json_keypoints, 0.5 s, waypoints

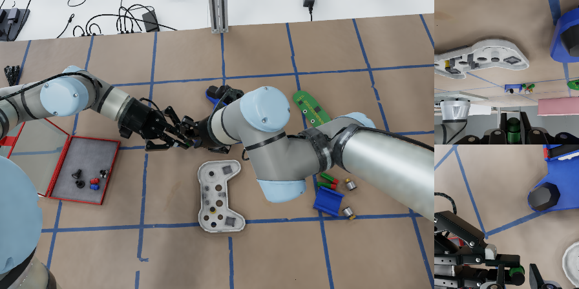R 496 78 145, 23 51 -83, -35 -75 -56, 28. L 501 100 125, -37 -82 -44, 91 -41 0, 16. Camera 171 -12 823, 42 4 -91, -3 -100 -6
{"right": {"points": [467.7, 17.1, 243.9, 504.0, 96.4, 158.1, 487.3, 60.2, 131.0]}, "left": {"points": [545.6, 198.6, 177.8, 517.5, 93.0, 125.0, 484.4, 108.0, 124.9]}}

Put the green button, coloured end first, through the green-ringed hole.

{"right": {"points": [467.9, 17.3, 243.6, 499.4, 85.9, 149.7, 492.5, 70.8, 138.5]}, "left": {"points": [545.6, 198.7, 177.6, 510.0, 96.4, 124.9, 491.8, 104.7, 124.8]}}
